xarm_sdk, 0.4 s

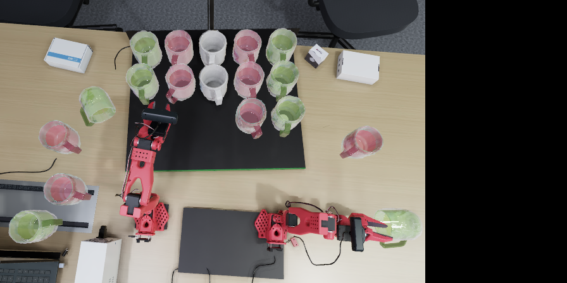R -15 -488 104, -3 -100 -1, 85 -2 -52, 33. L 290 162 182, 84 -9 -53, -12 -99 -1, 35. Camera 2 0 919, 25 1 -97, 6 -100 0
right.set_servo_cartesian([-15.0, -488.3, 103.6, -90.8, 58.8, 177.5])
right.set_gripper_position(242)
left.set_servo_cartesian([290.5, 162.2, 181.8, -178.8, -58.2, -7.7])
left.set_gripper_position(258)

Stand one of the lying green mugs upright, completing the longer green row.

right.set_servo_cartesian([-31.0, -489.0, 78.2, -90.2, 62.8, 175.8])
right.set_gripper_position(232)
left.set_servo_cartesian([290.6, 164.1, 182.9, -178.8, -58.2, -7.7])
left.set_gripper_position(262)
